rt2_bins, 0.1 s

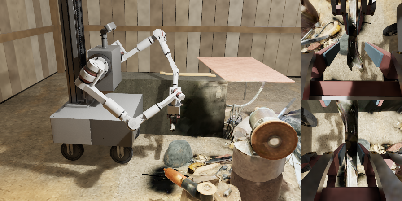R 500 -71 306, -1 43 -90, 100 0 -1, 28. L 501 -8 353, 0 -43 -90, -100 0 0, 62. Camera 525 -1838 1114, -10 93 -34, 99 11 0

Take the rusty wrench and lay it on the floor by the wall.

0 128 128 128 128 128 128 255 129 125 123 128 127 128 55
